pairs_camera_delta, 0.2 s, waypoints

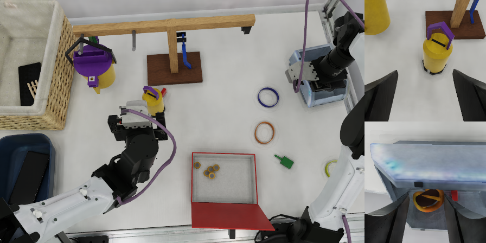R 442 -125 840, 0 34 94, -25 -91 33, 47. L -110 -15 734, -5 -82 57, 100 -6 0, 80. Camera 811, -1 -33 -94

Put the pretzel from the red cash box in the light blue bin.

R: position x=+2 y=+0 z=+13 rotation rx=+0.9 ry=+0.0 rz=+0.0 grip=-10 | L: position x=+30 y=+3 z=+39 rotation rx=-0.5 ry=-2.1 rz=-3.6 grip=+1
